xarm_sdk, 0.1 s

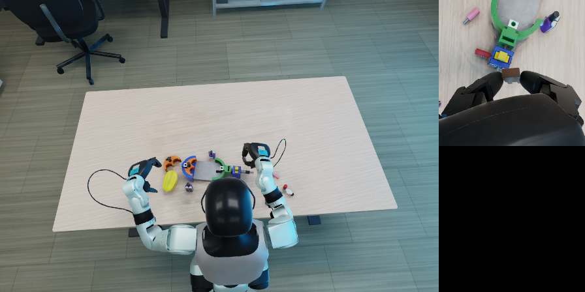R 336 -86 145, 8 41 -91, 97 17 16, 21, tips -11 68 125, -10 96 123, -47 42 56. L 261 270 174, -4 -49 -87, 100 -8 0, 90, tips 18 27 125, 20 132 131, 46 40 54. Camera -112 27 1105, 47 -1 -88, -5 -100 -2
right.set_servo_cartesian([336.2, -85.8, 144.7, 170.1, -22.8, 103.8])
right.set_gripper_position(186)
right.move_thumb(-10.6, 67.9, 125.4)
right.move_index(-9.9, 96.3, 123.4)
right.move_middle(-46.9, 42.4, 55.6)
left.set_servo_cartesian([261.5, 270.1, 173.9, 179.8, 29.7, 85.6])
left.set_gripper_position(812)
left.move_thumb(18.3, 26.5, 124.9)
left.move_index(19.7, 132.4, 130.6)
left.move_middle(45.8, 39.6, 54.2)

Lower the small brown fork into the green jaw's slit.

right.set_servo_cartesian([335.9, -65.9, 151.3, 170.5, -32.3, 97.8])
right.set_gripper_position(0)
right.move_thumb(-10.6, 67.8, 125.4)
right.move_index(-10.0, 96.5, 123.4)
right.move_middle(-46.9, 42.4, 55.5)
left.set_servo_cartesian([261.5, 270.1, 173.8, 179.8, 29.7, 85.6])
left.set_gripper_position(850)
left.move_thumb(18.1, 27.3, 125.1)
left.move_index(19.6, 131.6, 130.8)
